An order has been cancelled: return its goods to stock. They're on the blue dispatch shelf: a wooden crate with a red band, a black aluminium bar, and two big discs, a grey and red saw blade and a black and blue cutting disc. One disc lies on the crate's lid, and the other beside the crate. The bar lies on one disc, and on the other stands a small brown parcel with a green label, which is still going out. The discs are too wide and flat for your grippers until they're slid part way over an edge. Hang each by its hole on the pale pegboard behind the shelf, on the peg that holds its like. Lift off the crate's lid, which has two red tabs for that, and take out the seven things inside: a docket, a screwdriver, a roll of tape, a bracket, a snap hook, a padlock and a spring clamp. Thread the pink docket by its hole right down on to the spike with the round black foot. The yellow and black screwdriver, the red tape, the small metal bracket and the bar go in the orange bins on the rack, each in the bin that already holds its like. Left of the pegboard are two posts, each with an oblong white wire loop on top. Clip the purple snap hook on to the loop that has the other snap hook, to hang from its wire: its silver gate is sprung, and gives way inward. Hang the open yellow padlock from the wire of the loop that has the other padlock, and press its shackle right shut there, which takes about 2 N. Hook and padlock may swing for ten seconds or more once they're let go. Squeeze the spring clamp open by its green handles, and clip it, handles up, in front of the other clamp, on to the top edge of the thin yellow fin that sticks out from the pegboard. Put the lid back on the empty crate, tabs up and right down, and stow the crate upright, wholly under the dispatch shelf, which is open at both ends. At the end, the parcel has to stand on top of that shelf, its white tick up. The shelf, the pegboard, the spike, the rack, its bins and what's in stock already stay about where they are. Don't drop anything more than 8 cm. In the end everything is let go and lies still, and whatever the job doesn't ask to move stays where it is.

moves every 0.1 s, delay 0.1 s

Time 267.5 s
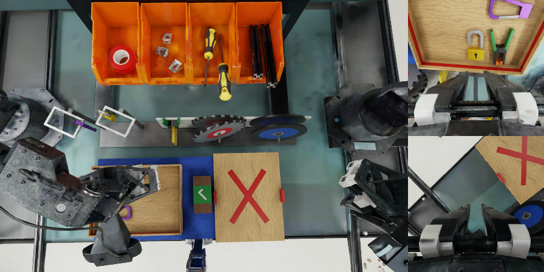C580 R571612234482596479421499562019 L461632249499599515401501486025

L500502500
hold
hold
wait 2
L500502500500500500516
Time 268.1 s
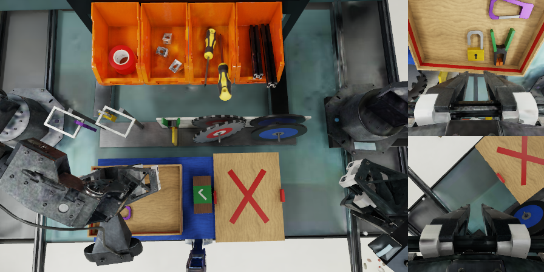C580 R571612234482596479421499562019 L461632249499599515401501486025

L500505500500500500516
L500510500500499499510
L500515500
L499520500
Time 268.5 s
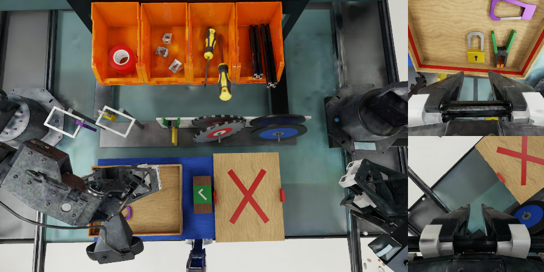C580 R571612234482596479421499562019 L461636249499599515401501485040

L499523499
L499521499
L500518499
L500512500
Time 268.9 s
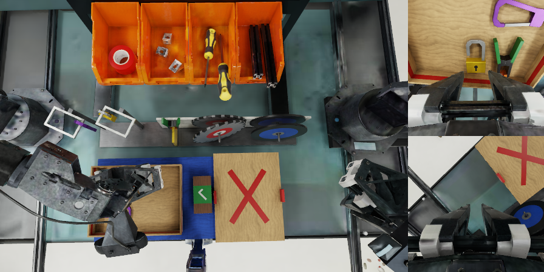C580 R571612234482596479421499562019 L461643249499599515401501485040

L500508499
L499504500
L499502499
hold
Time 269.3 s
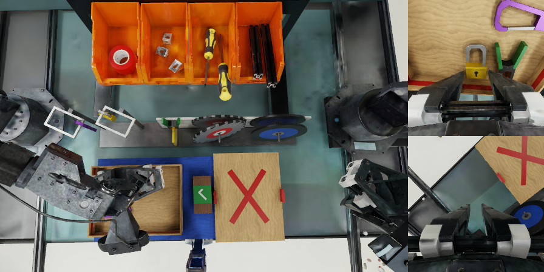C580 R571612234482596479421499562019 L461645249499599515401502485040

hold
hold
L499500500500500501460
L499500500500500501460
L500500500500500500469
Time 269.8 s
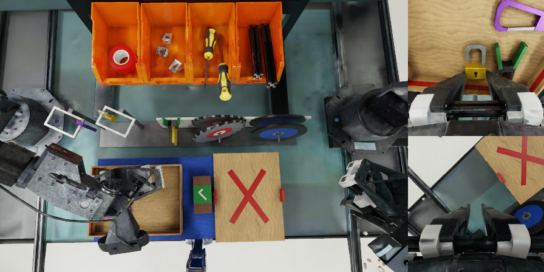C580 R571612234482596479421499562019 L461645249499599515401501485032

L500500500500500500469
L500499499500500500469
L502492499500500499490
L505484497499500497490
L505472497
L505461497498500497490
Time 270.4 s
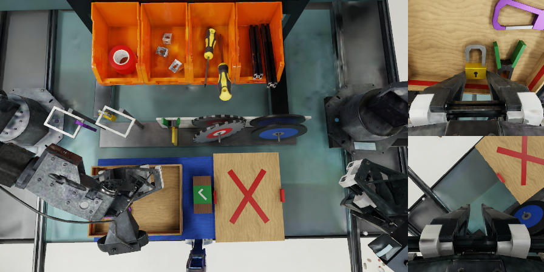C580 R571612234482596479421499562019 L460643249498599516401501485032

L504453499501494496490
L505451500504489495490
L507462503512474490490
L509472505519461486490
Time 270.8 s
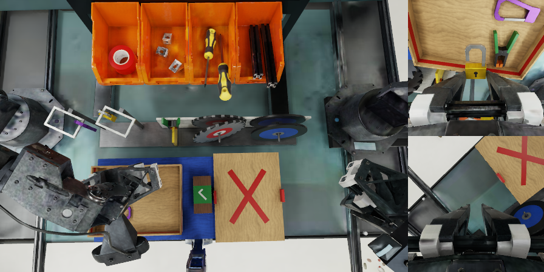C580 R571612234482596479421499562019 L461630249498597523405506468032

L510481506523456480490
L510485508525455477490
L511486509525458471490
L511486509524460466490
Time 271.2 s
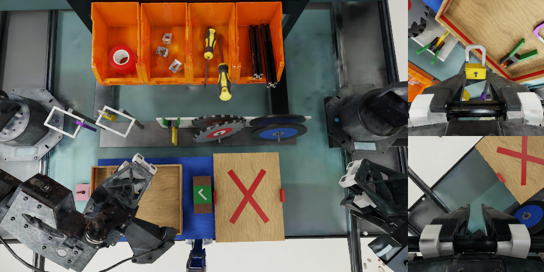C580 R571612234482596479421499562019 L463627251500586551444542429032

L511489510523463460490
L510492510523466457490
L510493510520470453490
L509495511519474450490
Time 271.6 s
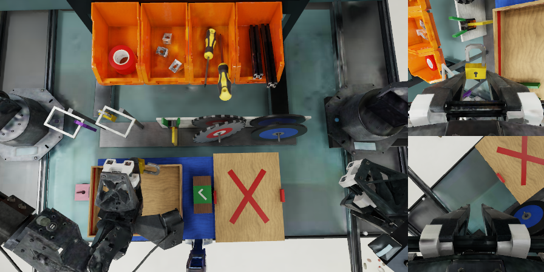C580 R571612234482596479421499562019 L467626254510566575510574433032

L510496511516479446490
L510498511514482444490
L510499510510487442490
L510501509508491441490
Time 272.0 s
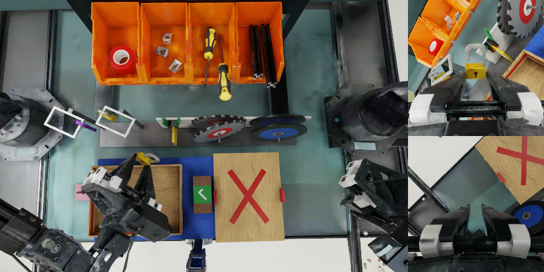C580 R571612234482596479421499562019 L470626258524540588573552456032

L509502511505497446490
L507503514503500452490
L502502519502502470490
L498500525502502486490
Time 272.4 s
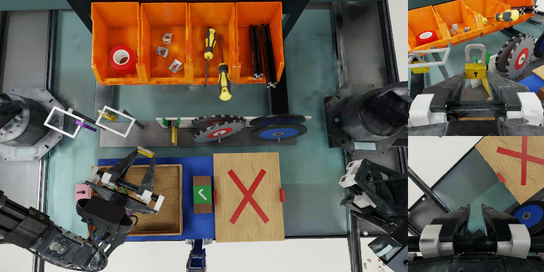C580 R571612234482596479421499562019 L472628262537519591592503462032

L494498521501501495490
L491494517
L492493510500500498490
L495494507
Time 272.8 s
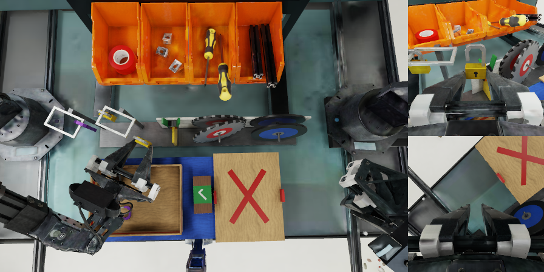C580 R571612234482596479421499562019 L469630267538517591592501461032

L497493504
L499493503
L500493502
L500493502
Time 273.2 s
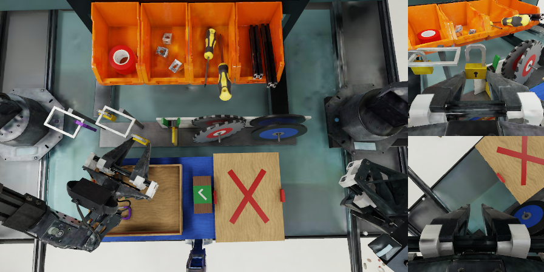C580 R571612234482596479421499562019 L469630267538517591592502461032

L499492502
L500494502
L500496501
L500498501
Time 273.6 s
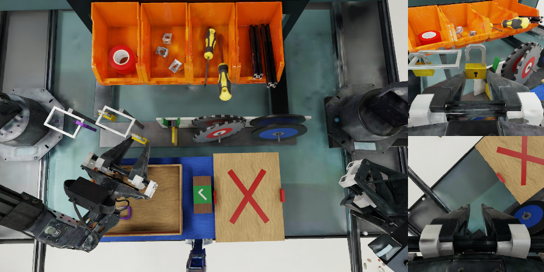C580 R571612234482596479421499562019 L468629268539516591592500461032

hold
hold
hold
hold
R492499496499501501480
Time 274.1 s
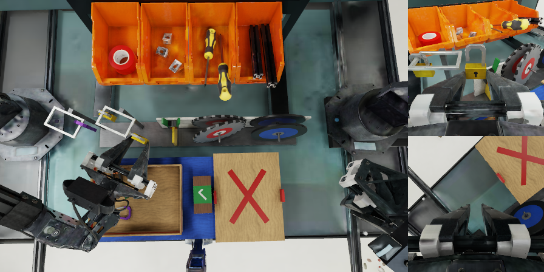C580 R571612234482596479421499562019 L468628268539516591592500461032

R485498492498503502480 L500500501
R467496487494506505493 L498500501
R452494485492509508500 L497501501501500501490
R435493486489513510500 L496501502
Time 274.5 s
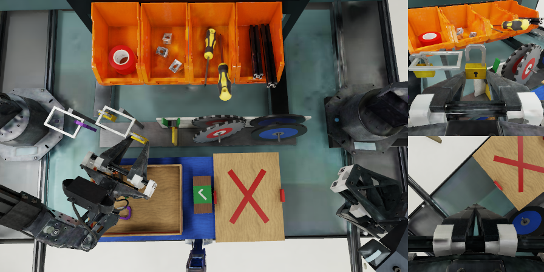C580 R563612229477594476425499566000 L468628268539516591592500461032

R426492487488514512500 L495501503
R420491493488515514500 L493501503
R420490497488514515500 L492501503
R420489504489514515500 L491501503
